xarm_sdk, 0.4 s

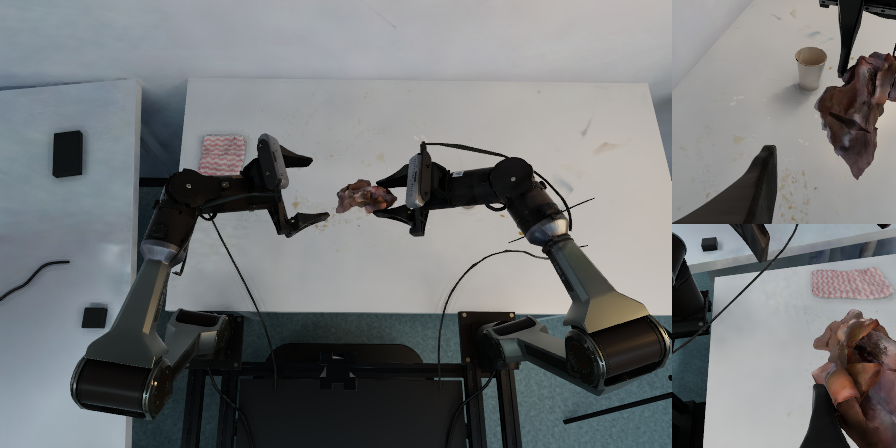R 229 -37 255, 7 83 -55, 100 -9 -2, 49. L 229 85 290, 26 -84 -47, -95 -31 1, 97. Camera -40 44 964, 30 0 -96, 3 -100 1
right.set_servo_cartesian([229.3, -37.0, 254.6, -178.3, -56.6, 83.3])
right.set_gripper_position(414)
left.set_servo_cartesian([229.1, 85.3, 290.3, 178.2, -62.2, -70.5])
left.set_gripper_position(826)

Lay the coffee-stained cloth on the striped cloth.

right.set_gripper_position(364)
left.set_servo_cartesian([242.0, 25.6, 254.8, 177.8, -61.5, -83.7])
left.set_gripper_position(803)
